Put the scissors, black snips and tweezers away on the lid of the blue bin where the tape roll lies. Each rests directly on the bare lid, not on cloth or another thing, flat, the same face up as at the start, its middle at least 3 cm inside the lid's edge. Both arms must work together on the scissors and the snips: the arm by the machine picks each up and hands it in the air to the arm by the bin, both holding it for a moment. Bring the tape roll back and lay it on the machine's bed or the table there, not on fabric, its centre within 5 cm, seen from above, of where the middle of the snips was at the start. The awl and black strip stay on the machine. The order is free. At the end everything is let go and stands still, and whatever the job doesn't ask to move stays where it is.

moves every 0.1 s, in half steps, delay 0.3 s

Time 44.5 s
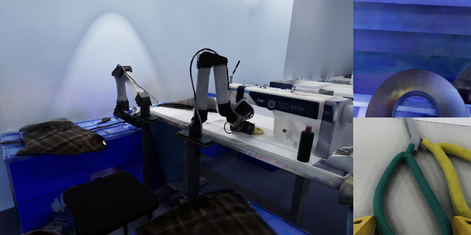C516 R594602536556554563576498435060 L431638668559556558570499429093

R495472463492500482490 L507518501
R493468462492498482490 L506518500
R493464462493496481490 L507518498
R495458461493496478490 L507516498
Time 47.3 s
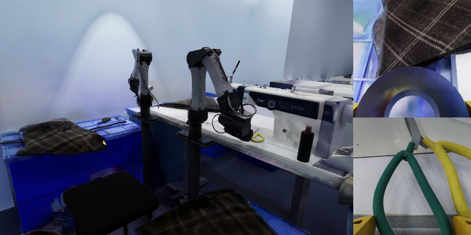C516 R579594495560558556563508423060 L456589679550560563572511432073

R509488490494500492490 L645508457484500497490
R505492494496500496490 L644506449490508502490
R503496497 L637506432495512503490
L631504424496514504490
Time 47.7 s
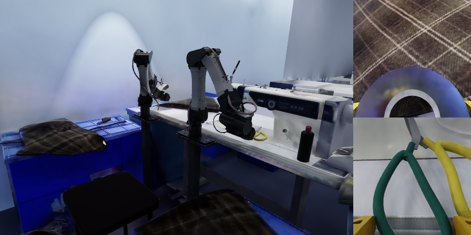C516 R581592493563556554564503423060 L487589673556562555571499429073

L622502410499514504490
L617496403503514503490
L610486394506514500490
L602488385504516498490
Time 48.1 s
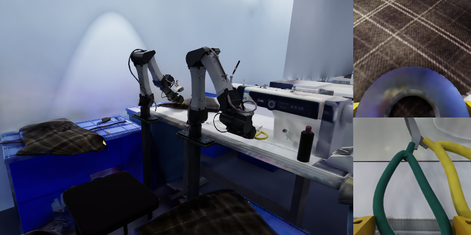C516 R581591493563556554564501423060 L513593656562567540555498417073

L590486371504516496490
L579484365505516494490
L566476358506516490490
L559468357506514484490
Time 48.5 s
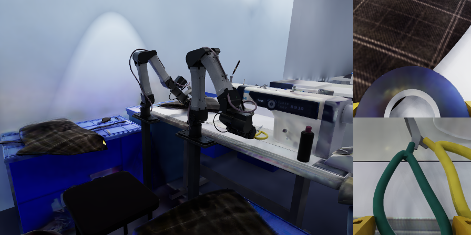C516 R581591493564556554564501423060 L531594631567569528538500407073

L545464353506512481490
L533462351503512481490
L516462352502512480490
L508460349499512477490
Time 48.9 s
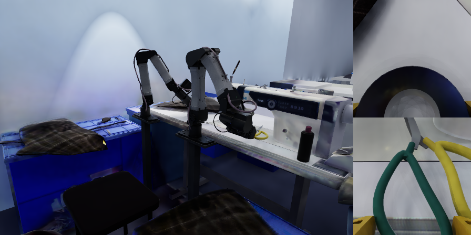C516 R581591493564556553564501423060 L539594601572568514518502402073

L515466356497508479490
L527472364497502479490
L556482379497494482490
L575488388496488483490
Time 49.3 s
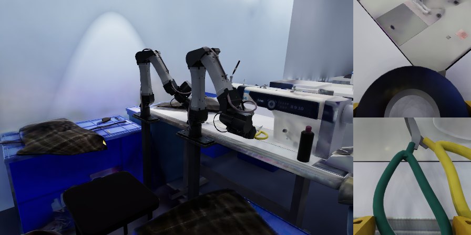C516 R581591493564556553564501423060 L538593571577564501499503400073

L593492401495486485490
L598494405495486488490
L594494418496486489490
L589494426496488489490
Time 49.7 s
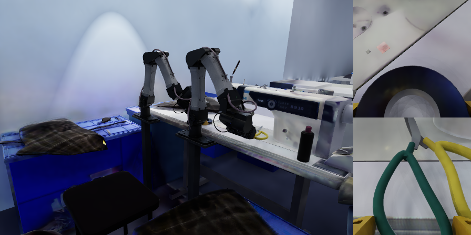C516 R581591493563556553564501423060 L547596548579562498495503400073

L583490451496488489490
L580490469498490490490
L579488498499490492490
L581488520499492492490
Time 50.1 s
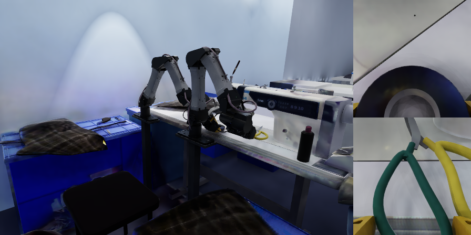C516 R581591493563556553564501423060 L560600535579561499497502400073

L580490539500492494490
L577492546500494494490
L562494536500496494490
L548500527
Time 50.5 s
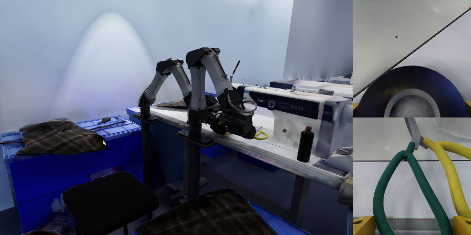C516 R581591493563556553564501423060 L571602532580559500499501400073

L532498518
L522498517
L517498517
L517498517
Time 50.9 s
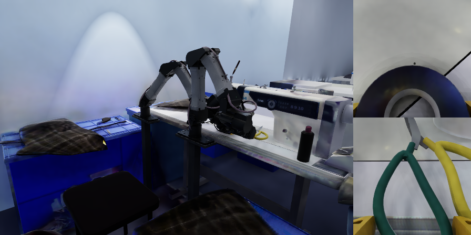C516 R581591493563556553564501423060 L578602535581558500500500400073

L517498517
L517498517
L512498516
L508498512
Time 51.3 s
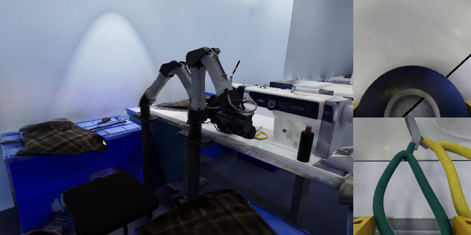C516 R581591493563556553564501423060 L578602535581558500500500400073

L503498505
hold
hold
hold
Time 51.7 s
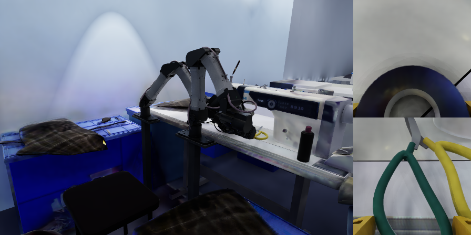C516 R581591493563556553564501423060 L580602536582558501500500400073

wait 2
L501498501501498499521
L501498501501498499521
L500496500500500500515
L499496499
L500496497
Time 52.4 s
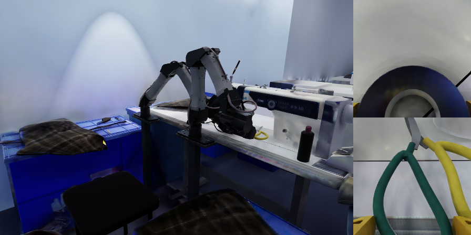C516 R581591493563556553564501423060 L580602537582558502501501400093

L500496497
L494488498
L491482498
L479472497
L467462495
L445458489
L431452482
R490496523497484500490 L412454479496500496500
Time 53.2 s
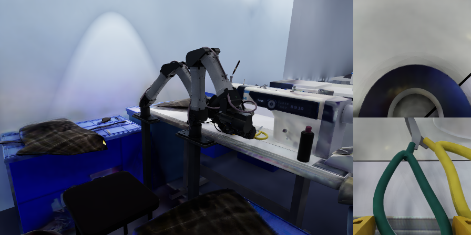C516 R581591493563556553564501423059 L579602538581559503501502400093

R479492548496470502490 L403460486496500496500
R465488582489446501490 L398464525496498496500
R458488602482430500490 L399464554494496495500
R452486612479420497490 L401456588494500495500
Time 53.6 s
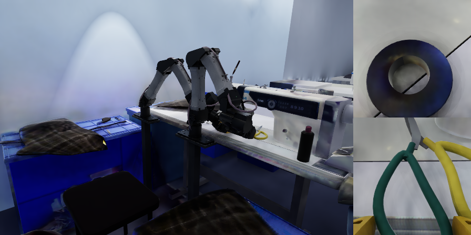C516 R579590495560556557567504426059 L567599536580560502499504400093

R446488612477418499490 L402450608496506496500
R436490612480418498490 L403444619497520500490
R429490608483420501490 L406444628499532504490
R408494601489424501490 L404444621499544507486
